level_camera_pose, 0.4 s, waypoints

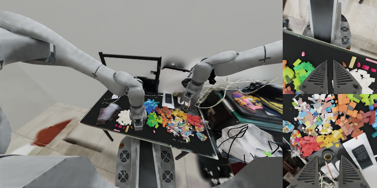R 352 488 417, 15 98 14, -69 0 72, 70. L -22 546 265, 1 100 1, -100 1 -8, 15. Base. Camera 597, -1 67 75, 100 1 0
R588622354515598514431500572070 L494636316501600501400501492015 B500500500

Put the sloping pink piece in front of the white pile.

R588622354515598514431500572071 L522638312500600500405500467015
